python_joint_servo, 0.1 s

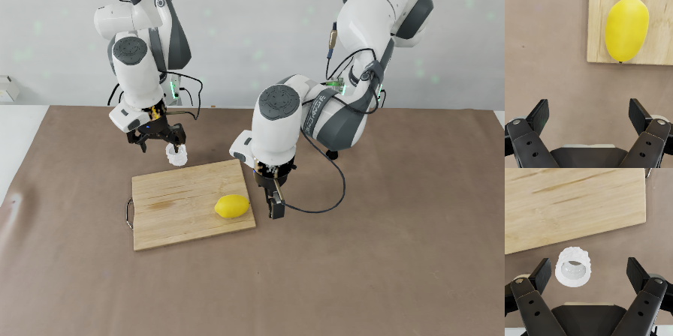R joints 7 -11 8 -140 1 128 16, 435 -282 107, -2 -2 -100, 0 -100 2, 88. L joints -24 36 -18 -71 10 106 36, 614 16 139, -2 0 -100, -96 -26 2, 88. Camera 1048 -27 883, -58 1 -81, 0 100 1
right.servo_j([0.116, -0.193, 0.147, -2.446, 0.020, 2.240, 0.273])
right.gripper.move(0.088)
left.servo_j([-0.417, 0.630, -0.312, -1.239, 0.177, 1.845, 0.637])
left.gripper.move(0.088)

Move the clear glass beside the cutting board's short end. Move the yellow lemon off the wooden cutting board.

right.servo_j([0.122, -0.230, 0.148, -2.492, 0.041, 2.280, 0.281])
left.servo_j([-0.439, 0.691, -0.308, -1.134, 0.199, 1.803, 0.668])
